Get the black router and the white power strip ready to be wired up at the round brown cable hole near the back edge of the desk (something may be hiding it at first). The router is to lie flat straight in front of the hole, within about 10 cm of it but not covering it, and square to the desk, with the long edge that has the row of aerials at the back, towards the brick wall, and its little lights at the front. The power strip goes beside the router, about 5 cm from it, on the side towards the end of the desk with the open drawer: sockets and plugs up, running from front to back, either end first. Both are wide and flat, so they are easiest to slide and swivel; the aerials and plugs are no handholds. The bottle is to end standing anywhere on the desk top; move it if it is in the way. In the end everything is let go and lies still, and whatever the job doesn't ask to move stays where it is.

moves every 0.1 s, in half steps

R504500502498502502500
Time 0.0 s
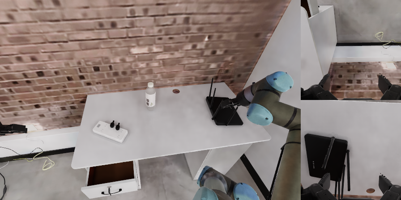C543 R608647395492587548401500483087 L346647354494588548401500487088

R514504507494510504500
R531508514489520509500
R550514523483530513500
R564520530477540517500
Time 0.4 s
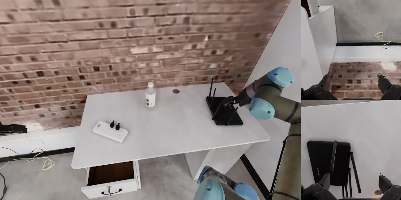C543 R614649398493590542400493497087 L346647354494588548401500487088

R578528535471548520500
R586534537467556520500
R597542538465560520500
R601548538463564518500
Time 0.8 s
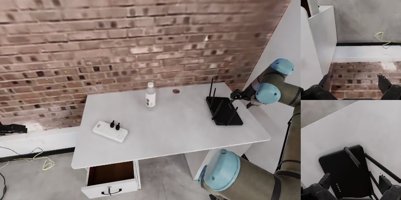C543 R630656404493597525408484535087 L346647354494588548401500487088

R605556538461566516500
R605562538461566512500
R604568534460564508500
R600570530462562506500
